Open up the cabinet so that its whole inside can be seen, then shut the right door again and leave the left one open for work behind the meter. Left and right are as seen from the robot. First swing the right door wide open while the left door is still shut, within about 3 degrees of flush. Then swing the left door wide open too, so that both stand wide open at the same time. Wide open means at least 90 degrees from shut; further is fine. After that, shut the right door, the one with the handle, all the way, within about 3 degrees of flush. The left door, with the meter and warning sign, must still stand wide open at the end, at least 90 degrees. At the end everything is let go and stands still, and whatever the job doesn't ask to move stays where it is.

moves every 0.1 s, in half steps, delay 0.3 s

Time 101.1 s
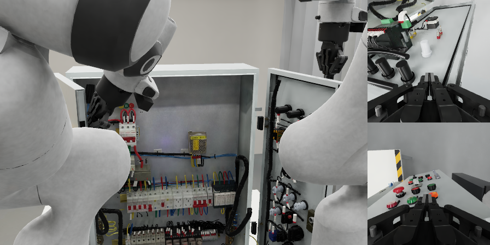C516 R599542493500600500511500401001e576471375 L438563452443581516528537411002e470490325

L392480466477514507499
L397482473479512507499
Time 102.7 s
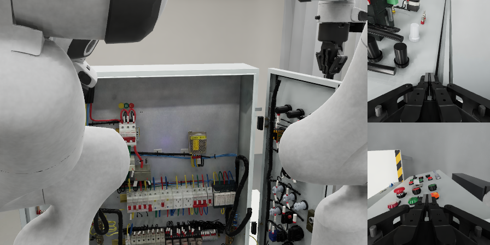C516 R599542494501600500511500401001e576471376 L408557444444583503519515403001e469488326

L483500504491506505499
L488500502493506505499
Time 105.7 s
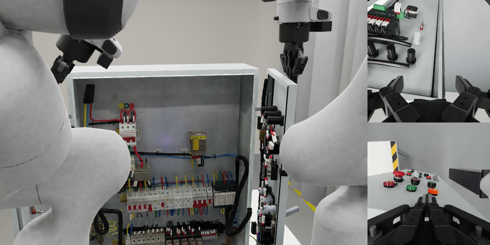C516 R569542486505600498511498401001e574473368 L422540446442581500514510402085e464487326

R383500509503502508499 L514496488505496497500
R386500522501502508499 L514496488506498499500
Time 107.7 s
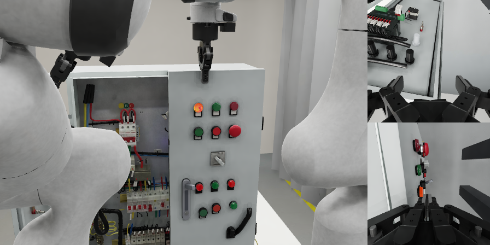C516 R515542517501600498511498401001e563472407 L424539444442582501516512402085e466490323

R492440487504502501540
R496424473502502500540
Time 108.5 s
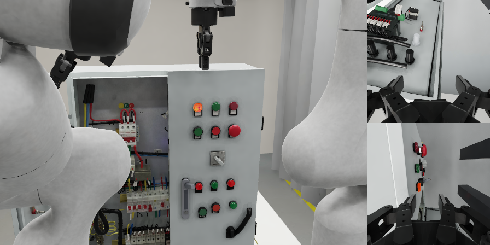C516 R515531514501600498511498401044e563472406 L424539444443582501516512402085e466490323

R497474481502502502512
R495476481
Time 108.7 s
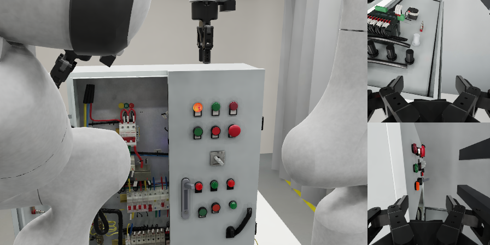C516 R515527513502600499511498401073e564472405 L424539444443582501516512402085e466490323

R495476481
R495474479
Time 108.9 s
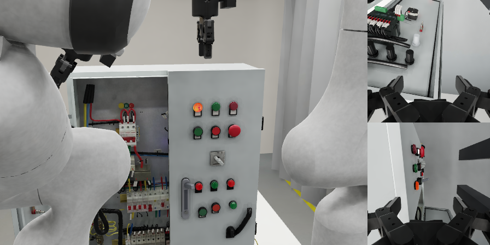C516 R515526512502600499511499401085e564471405 L424539444443582501516512402085e466489324

R495472479
R495476481
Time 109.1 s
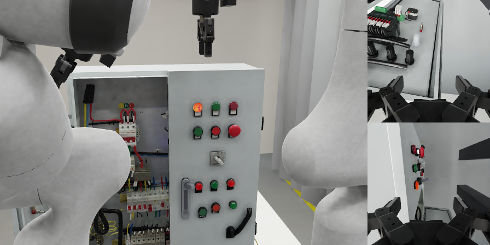C516 R515525512502600499511499401085e564471404 L424539444443582501516512402085e466489324

R494480483
R492486485
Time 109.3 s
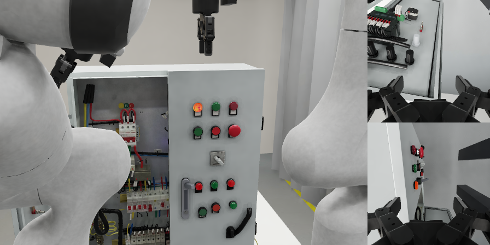C516 R516523512502600499511499401085e564471404 L424539444443582501516512402085e466489324

R492490485
R492490487
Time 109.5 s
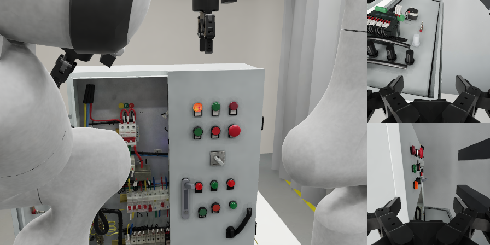C516 R516522511502600499511499401085e564471404 L424539444443582501516512402085e466489324

R492492487
R494492487
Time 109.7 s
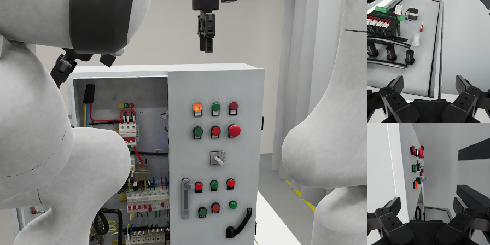C516 R516522511502600499511499401085e564471404 L424539445443582501516512402085e466489324

R496494487
R497498492
R499502494
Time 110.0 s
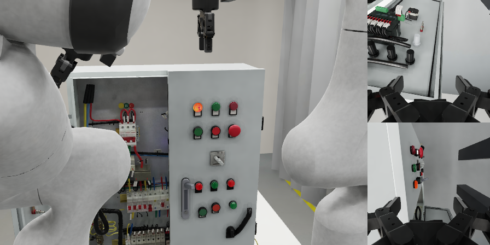C516 R515521511502600499511499401085e564471403 L424539445443582501516512402085e466489324

R501506496
R500508498
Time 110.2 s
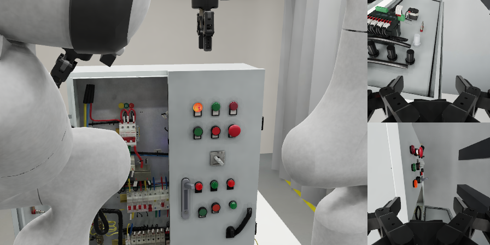C516 R515520510502600500511500401085e564471402 L424539445443582501516512402085e466489324

R502506500
hold
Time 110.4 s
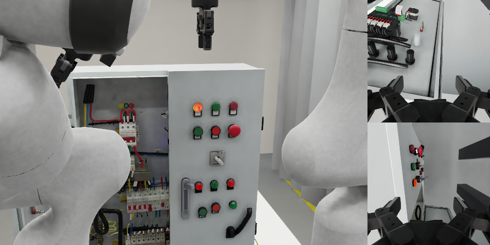C516 R515520509501600500510500401085e564471402 L424539445443582501516512402085e466489324

R501498504
R501498504
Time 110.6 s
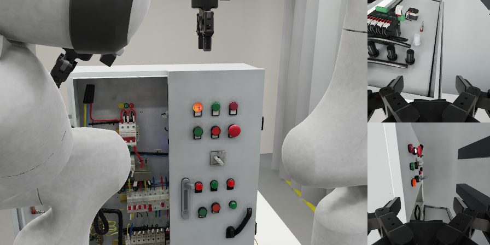C516 R515521509501600499510499401085e564471402 L424539445443582501516512402085e466489324

R501498504
R499498504
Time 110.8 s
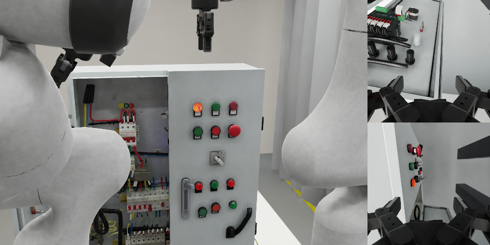C516 R515521509501600499510498401085e564471402 L424539445443582501516512402085e466489324

hold
hold
hold
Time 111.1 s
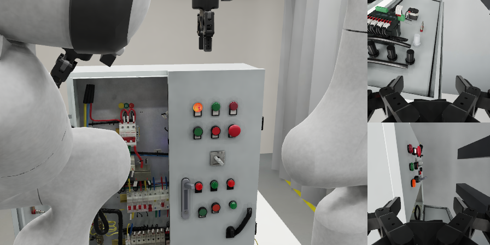C516 R515521509501600499510499401085e564471402 L424539445443582501516512402085e466489324

hold
hold
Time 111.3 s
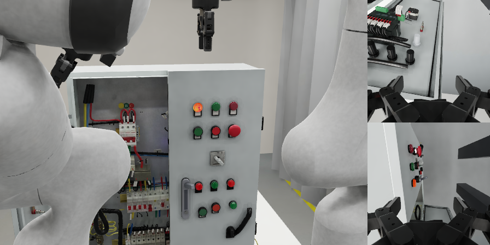C516 R515521509501600499510499401085e564471402 L424539445443582501516512402085e466489324

hold
hold
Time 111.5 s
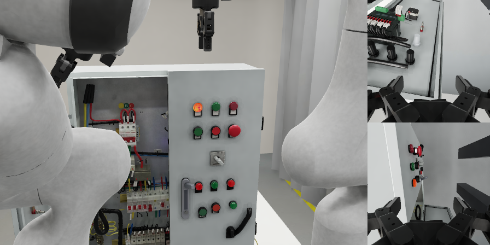C516 R515521509501600499510499401085e564471402 L424539445443582501516512402085e466489324

hold
hold
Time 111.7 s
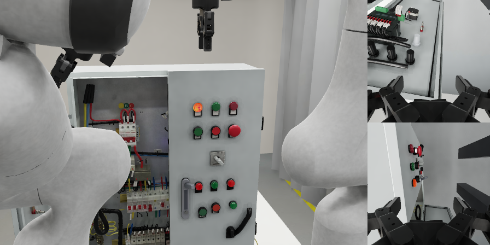C516 R515521509501600499510499401085e564471402 L424539445443582501516512402085e466489324

hold
hold
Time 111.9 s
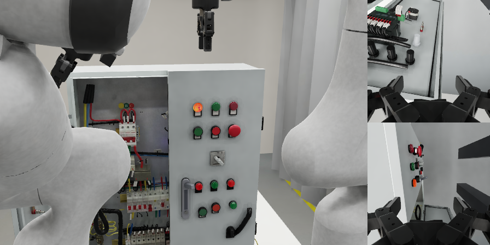C516 R515521509501600499510499401085e564471402 L424539445443582501516512402085e466489324

hold
hold
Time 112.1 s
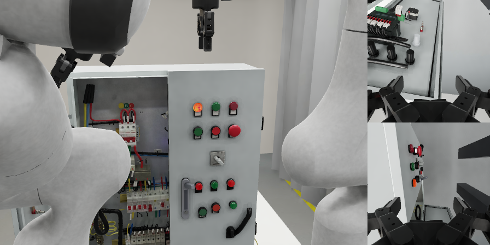C516 R515521509501600499510499401085e564471402 L424539445443582501516512402085e466489324

hold
hold
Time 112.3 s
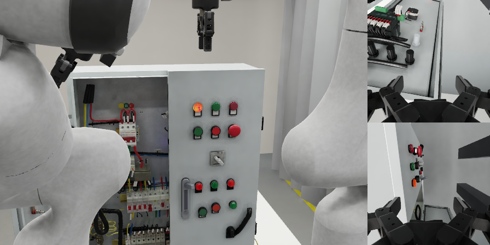C516 R515521509501600499510499401085e564471402 L424539444443582501516512402085e466489324

done
